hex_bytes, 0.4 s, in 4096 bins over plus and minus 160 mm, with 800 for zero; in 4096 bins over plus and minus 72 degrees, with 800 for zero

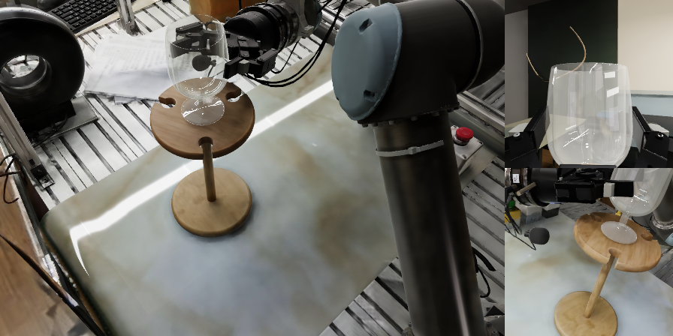R -63 371 459, -46 -33 -82, -87 0 49, 81. Camera 718, 2 80 60, 100 -2 0

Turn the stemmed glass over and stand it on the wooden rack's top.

7D58077FC800800800885
